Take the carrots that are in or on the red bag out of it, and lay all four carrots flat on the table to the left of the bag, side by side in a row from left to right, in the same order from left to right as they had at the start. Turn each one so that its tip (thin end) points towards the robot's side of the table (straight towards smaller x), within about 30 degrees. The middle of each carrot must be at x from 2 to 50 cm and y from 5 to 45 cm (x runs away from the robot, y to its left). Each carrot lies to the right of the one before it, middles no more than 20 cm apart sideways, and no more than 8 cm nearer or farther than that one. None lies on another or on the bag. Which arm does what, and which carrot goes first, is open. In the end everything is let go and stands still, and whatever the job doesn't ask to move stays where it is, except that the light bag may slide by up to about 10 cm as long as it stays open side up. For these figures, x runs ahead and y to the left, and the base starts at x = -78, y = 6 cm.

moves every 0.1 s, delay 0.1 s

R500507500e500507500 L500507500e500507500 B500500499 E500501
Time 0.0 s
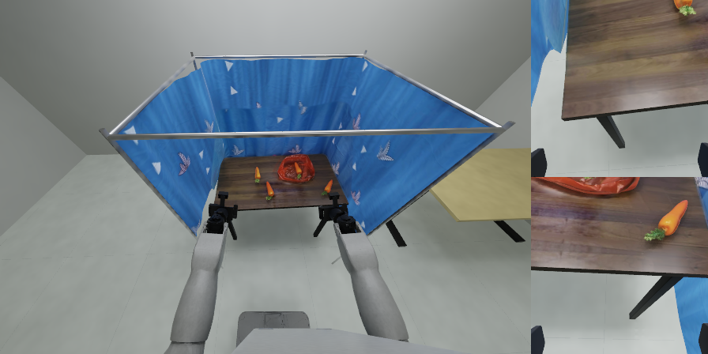C549 R583689359506562578599485504089e578657208 L446687359494561579599512499089e452657207 E500549

R496516499e500514500 L502514500e501514500
R496522499e500520500 L502519500e501520500
R498523500e500522500 L502521500e501522500
R498524500e499522500 L502522500e501522500
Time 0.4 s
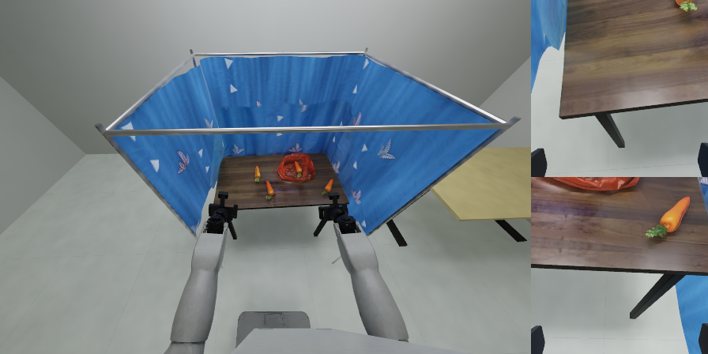C548 R582686363506562578599485504089e577653212 L445684363494561579599512498089e450653211 E500549

R497524499e499522500 L501522500e500522500
R497523499e500522500 L501522500e500522500
R497523500e500522500 L501522499e501522500
R497524500e499522500 L501522500e501522500
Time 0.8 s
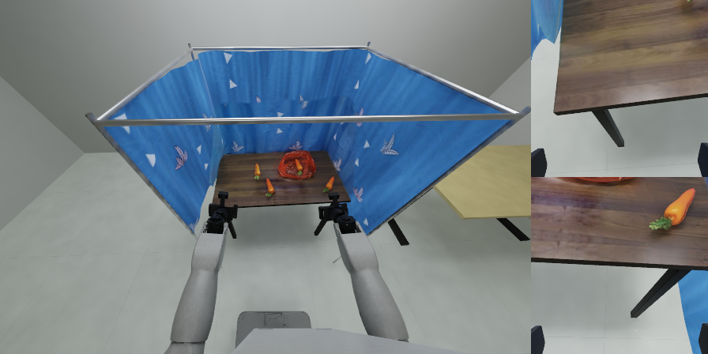C549 R584688359506562578599485503089e578656207 L447686360495561579599512497089e451656208 E500549

R498524499e499522500 L502522500e501522500
R498523500e500522500 L502522500e501522500
R497524500e500522500 L502522500e501522500
R497524500e500523500 L501521500e500523500
